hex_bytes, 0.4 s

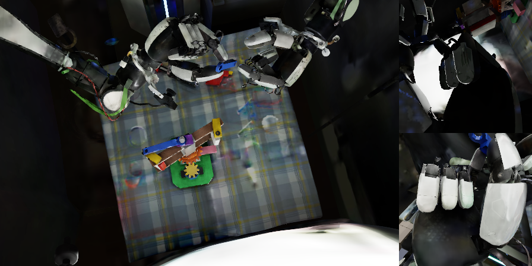R 40 799 295, 96 22 -19, -28 58 -77, 9, tips 39 91 69, 40 55 75, 22 77 8, 37 76 -6, 51 75 -20. L 100 856 334, -68 -67 -29, -24 58 -78, 34, tips 44 -99 68, 42 -38 70, 27 -70 9, 41 -69 -5, 55 -66 -17. Camera 1104, 0 98 20, 100 0 0

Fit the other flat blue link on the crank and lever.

7E57C183A8988CD7B1FFF800800800800800800800800800800800800800800800800800800800800800AD2800800800800800800800800800800800800800800800
